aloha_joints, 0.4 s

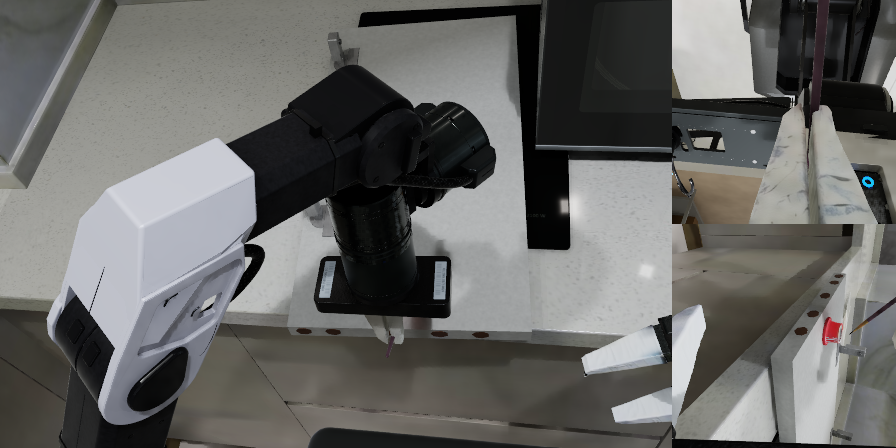R joints 17 125 -40 -8 69 -156, 233 -88 57, -20 92 -35, 9 37 93, 100. L joints -41 124 -109 80 -9 -42, 242 103 141, -13 0 -99, 3 -100 0, 4. Camera -13 12 696, 54 24 -81, 14 -97 -19
[-0.715, 2.167, -1.900, 1.388, -0.151, -0.739, 0.04, 0.300, 2.182, -0.694, -0.140, 1.208, -2.726, 0.99]

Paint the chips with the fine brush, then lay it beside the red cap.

[-0.712, 2.161, -1.831, 1.325, -0.156, -0.738, 0.00, 0.300, 2.182, -0.694, -0.140, 1.208, -2.726, 1.00]
